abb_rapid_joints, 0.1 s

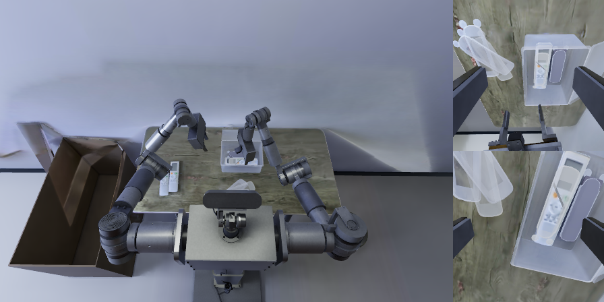R joints 163 -104 -109 -60 23 131 -71, 479 -79 204, -3 4 -100, 97 25 -2, 80. L joints -149 -94 132 -93 -57 118 -160, 498 120 295, -1 -29 -96, 100 -3 0, 61. Camera -195 18 1370, 52 0 -86, 0 -100 1
T_ROB_R: MoveAbsJ [162.9,-103.9,-109.1,-59.8,22.7,131.1,-70.6], vmax, fine, tool0;
T_ROB_R: g_MoveTo 79.9;
T_ROB_L: MoveAbsJ [-149.3,-94.5,131.9,-92.9,-57.4,118.1,-159.7], vmax, fine, tool0;
T_ROB_L: g_MoveTo 61.3;

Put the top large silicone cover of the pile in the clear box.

T_ROB_R: MoveAbsJ [162.4,-103.7,-109.2,-60.0,22.7,131.0,-70.7], vmax, fine, tool0;
T_ROB_R: g_MoveTo 80.0;
